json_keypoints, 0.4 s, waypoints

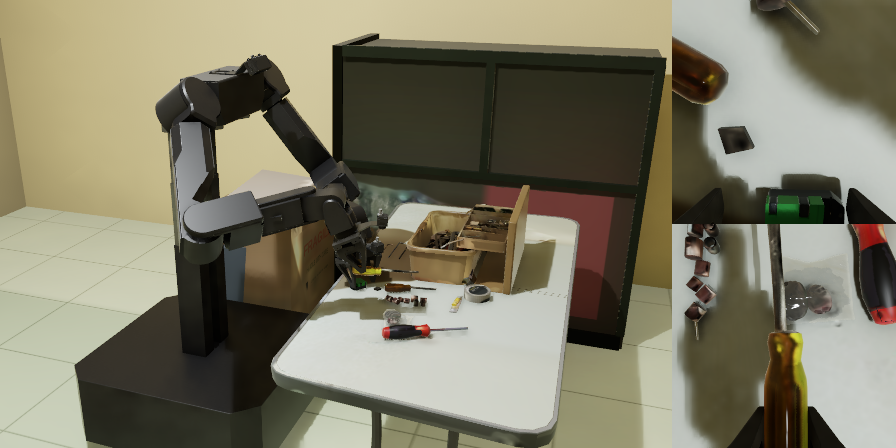R 459 -225 135, 39 11 -91, 25 -97 0, 21. L 412 -65 21, 26 -18 -95, -57 -82 0, 61. Camera 936 -1734 818, -32 88 -34, 94 34 0
{"right": {"points": [412.3, -237.5, 244.5, 454.0, -205.3, 134.8, 464.2, -244.5, 134.7]}, "left": {"points": [380.4, -43.0, 134.9, 388.9, -98.2, 21.2, 434.9, -31.7, 21.2]}}

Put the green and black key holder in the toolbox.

{"right": {"points": [411.1, -238.2, 244.3, 454.0, -209.0, 134.8, 462.7, -241.9, 134.7]}, "left": {"points": [375.3, -48.8, 132.2, 387.3, -96.0, 18.3, 423.2, -46.0, 18.0]}}
